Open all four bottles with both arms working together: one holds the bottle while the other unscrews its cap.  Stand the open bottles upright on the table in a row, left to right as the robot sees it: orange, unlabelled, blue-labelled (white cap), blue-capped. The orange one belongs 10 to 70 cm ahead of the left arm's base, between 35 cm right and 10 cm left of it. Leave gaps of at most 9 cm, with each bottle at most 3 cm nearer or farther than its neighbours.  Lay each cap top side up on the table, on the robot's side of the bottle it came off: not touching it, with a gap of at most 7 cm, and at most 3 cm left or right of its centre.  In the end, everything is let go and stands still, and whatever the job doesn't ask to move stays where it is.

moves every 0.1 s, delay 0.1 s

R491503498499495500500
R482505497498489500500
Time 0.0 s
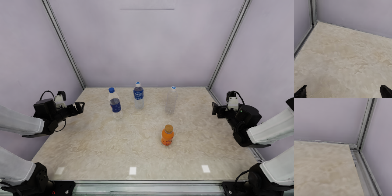C539 R611612374513511599598485489094 L391620378504535593597477505094

R465508489497479501500
R450507483497471501500
R436505476498463502500
R428501473499458502500
R424501469500455502500
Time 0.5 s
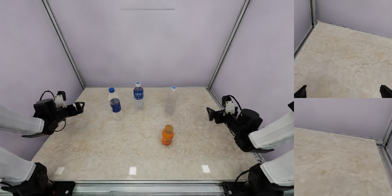C539 R596616368484516597598488518094 L391620378504535593597477505094

R424503466500454502500
R425504461500453503500
R427503458501452503500
R430503453501452504500
R432501450502452505500
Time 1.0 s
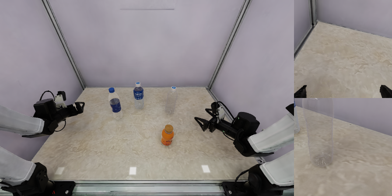C539 R571620356436518575575495566094 L391620378504535593597477505094

R435500447503452506500
R438499446503453506500
R447497451504458506500
R455493457505463506500
R468494472505474505500
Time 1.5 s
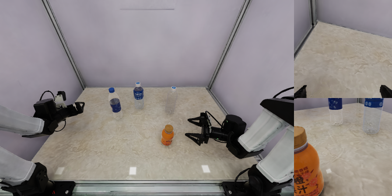C539 R549624337406515532533503595094 L391620378504535593597477505094

R478498483504482504500
R487498492504489503500
R493496498504494502500
R495492499505496502500
R496492500504496502500
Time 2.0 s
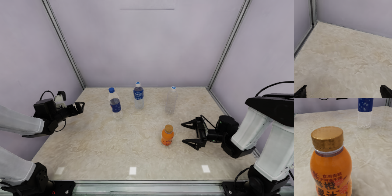C539 R545625333403513520520504598094 L391620378504535593597477505094

R496492500504496502500
R496493500504496502500
R497494501504497501500
R498496500502498501500
R499498500
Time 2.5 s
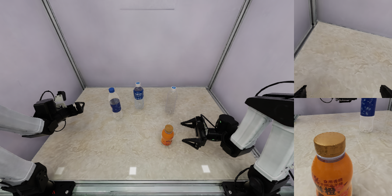C539 R544623333402511517518501598094 L391620378504535593597477505094

hold
hold
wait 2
R494503500500498500500 L504504497498504503500
R489507500500495500500 L508508495496508505500
R479517500499491499500 L514504489494514510500
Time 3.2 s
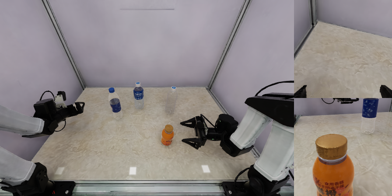C539 R542623333402510514514500599094 L392621378504537593597478504094

R473527500497488499500 L519499485494519514500
R469530497497487498500 L522491481495523518493
R469528495498488499500 L522487479496526520493
R473521494499490499500 L523490477495528521492
R477517494500492500500 L523491477494529521500
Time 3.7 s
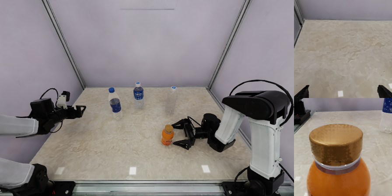C539 R530632332401511498498502600094 L398619371517545588598496483086

R483512496500494500500 L524489478495529521495
R486510496500495500500 L525487478496529521500
R492508498499497499494 L525488476497529520495
R496507498499498499494 L525489475497530520500
R502507498498500498475 L525488474497530520494
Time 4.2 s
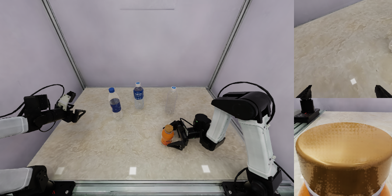C539 R524633331401510491491499600089 L404615364529555578587519454079

R505508498497501498478 L526487474497530520500
R506508498497501498460 L527486472497531520495
R506508498496502498473 L527486471496531520500
R506503495494500498482 L525487469495532520495
R506498492491499497483 L524487468495532519500
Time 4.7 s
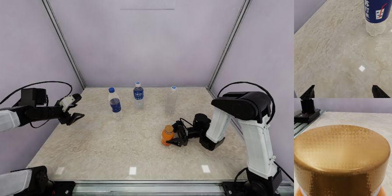C539 R524633331401510491491499600058 L411610356537566565561536429072

R499475493493493501484 L522488467495532519494
R491453495496488505484 L522488465494532519500
R471440496499481509490 L520487464494532519500
R455439495499476510490 L518487464493532520500
R436459496496477507490 L515488463492533519500
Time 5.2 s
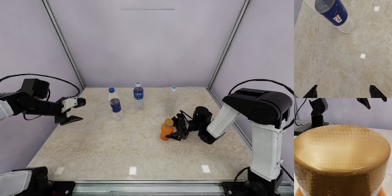C539 R516615331403501476476491597058 L419604347542577548522543412066

R426476501494482503490 L514490462491533519500
R420497507493491500490 L512492461489534519500
R418509509493497497490 L511492460489534518500
R417517510491505493490 L509491460488535517500
R416523513491510491490 L507490460488534516500
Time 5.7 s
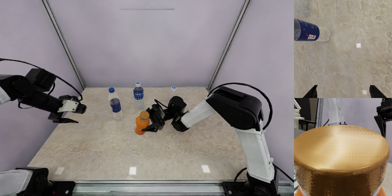C539 R485605328412494453454484588058 L425598338539588526477537410066

R416531513491516488490 L506490462488531514500
R416539514492519486490 L505491463489529512500
R417547513492523483490 L505492473491521508500
R419550513492525482490 L505493482493514505500
R422552514492527482490 L503495488494508503500
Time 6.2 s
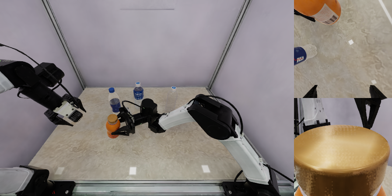C539 R452610326407499463464492593058 L428595331533594510447527419066

R425553515492529482490 L502497491495505502500
R436553517493527485490 L500497491496503501500
R447551518494524487490 L500497492496503501500
R466541516495518491490 L501497492496502501500
R479530514497512494490 L501497492497502501500
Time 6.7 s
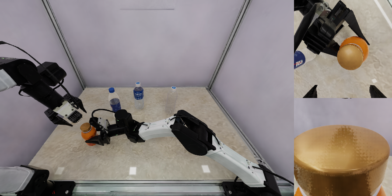C539 R427622325402508483483498599058 L428594330532595507445525420066

R491520513497509495490 L501498493497502500500
R496511512498507497490 L500499494
R498509510498506498490 L500499497
R499510508498505498490
R499509507498504498490
